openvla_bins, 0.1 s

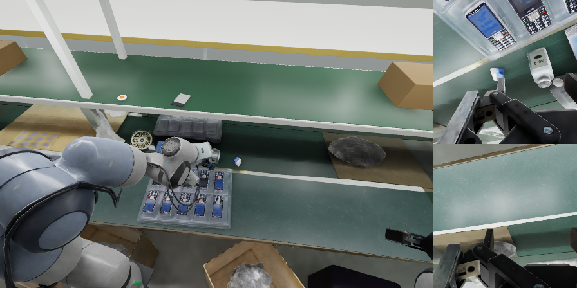R 532 269 564, 15 26 95, -95 -23 21, 88. L -50 91 972, 29 24 93, -82 -44 37, 73. Camera 987, 2 -67 -75

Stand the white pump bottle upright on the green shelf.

128 128 128 128 128 128 255 130 126 146 134 120 117 239
